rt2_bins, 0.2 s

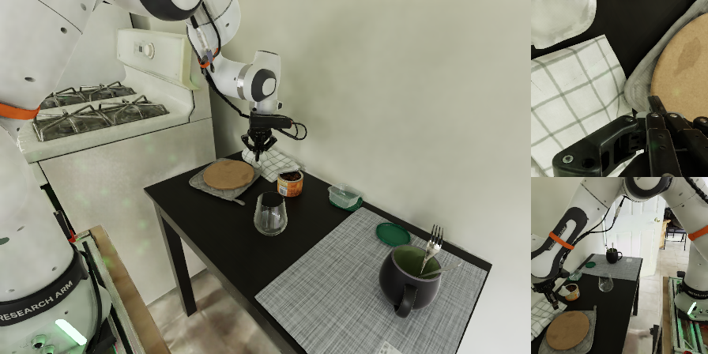R 621 214 75, -9 5 -99, -87 48 10, 0. Camera 94 -430 518, 56 63 -53, 75 -66 1

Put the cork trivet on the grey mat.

0 128 128 128 128 128 128 254
